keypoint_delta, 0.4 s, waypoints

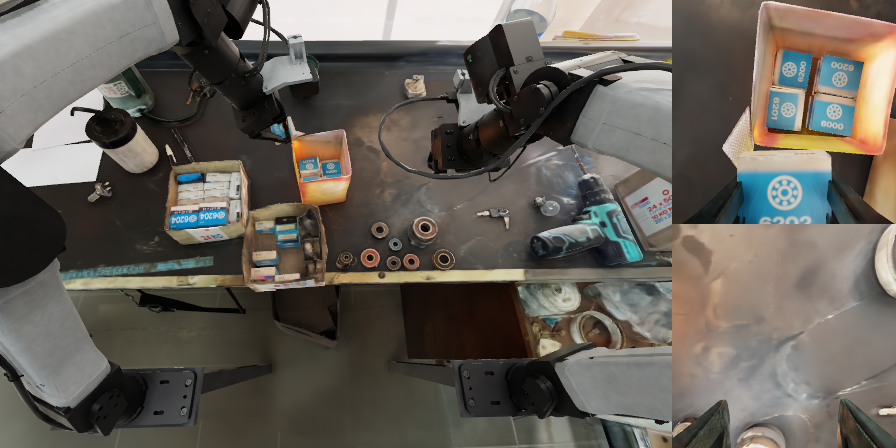R 201 416 308, -6 92 38, 100 3 7, 56. L -86 393 356, 38 92 12, 31 0 -95, 41. Camera 548, 2 91 41, 100 -2 0

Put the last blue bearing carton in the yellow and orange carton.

R514513496535504513524499477 L556506516500497490520497485
